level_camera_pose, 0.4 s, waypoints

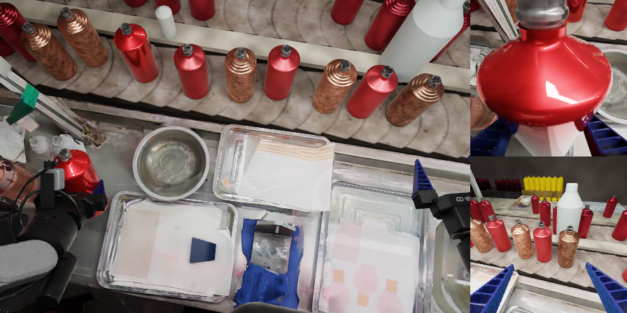R 407 662 190, -8 25 96, 100 0 8, 103. L -358 820 184, -2 66 75, 100 3 0, 81. Camera 981, 0 96 29, 100 0 0
R602665298492525596600500508103 L411705296498566575600503500081

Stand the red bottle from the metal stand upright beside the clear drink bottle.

L397718289501536593600499499065
